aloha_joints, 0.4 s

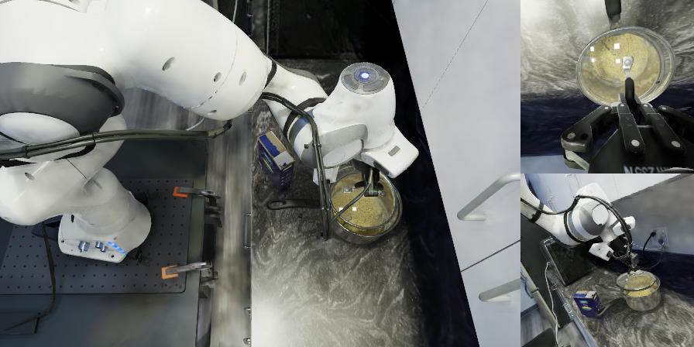R joints -37 12 39 -131 -25 154 29, 590 26 182, 26 -5 -96, 14 99 -1, 14. Camera 334 -343 938, 1 47 -88, 100 -3 0
[-0.650, 0.201, 0.689, -2.293, -0.438, 2.694, 0.505, 0.16]

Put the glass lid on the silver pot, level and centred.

[-0.688, 0.196, 0.714, -2.296, -0.390, 2.715, 0.409, 0.00]
